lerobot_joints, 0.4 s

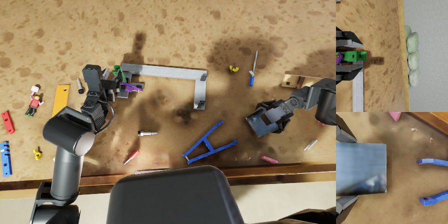R joints 94 -101 -55 -87 -3 -19 53, 323 -438 18, -10 22 -97, 92 38 -1, 100. L joints -7 22 -11 -127 37 58 21, 534 161 182, 89 -20 -42, -22 -98 0, 38. Camera 146 -2 848, 30 -4 -95, -11 -99 0
{"right_j1.pos": 93.5, "right_j2.pos": -101.0, "right_j3.pos": -55.4, "right_j4.pos": -86.9, "right_j5.pos": -3.1, "right_j6.pos": -19.4, "right_j7.pos": 53.0, "right_grip.pos": 93, "left_j1.pos": -6.6, "left_j2.pos": 22.0, "left_j3.pos": -11.1, "left_j4.pos": -126.6, "left_j5.pos": 36.8, "left_j6.pos": 58.1, "left_j7.pos": 20.7, "left_grip.pos": 36}

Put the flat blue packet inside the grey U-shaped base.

{"right_j1.pos": 90.5, "right_j2.pos": -104.9, "right_j3.pos": -58.7, "right_j4.pos": -102.6, "right_j5.pos": -11.0, "right_j6.pos": 5.5, "right_j7.pos": 55.0, "right_grip.pos": 84, "left_j1.pos": -6.6, "left_j2.pos": 22.0, "left_j3.pos": -11.1, "left_j4.pos": -126.6, "left_j5.pos": 36.8, "left_j6.pos": 58.1, "left_j7.pos": 20.7, "left_grip.pos": 37}
